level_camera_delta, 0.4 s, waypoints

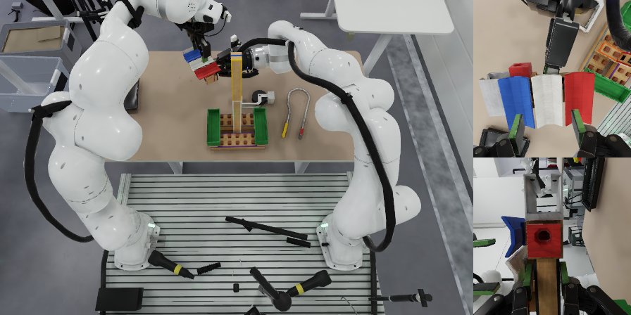R -112 849 772, -97 -3 -25, -3 100 0, 32. L -138 767 762, 0 100 1, 51 1 -86, 60. Camera 1043, -1 91 41, 100 1 0

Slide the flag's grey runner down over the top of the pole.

R500502500500499499469 L500500499499500500499
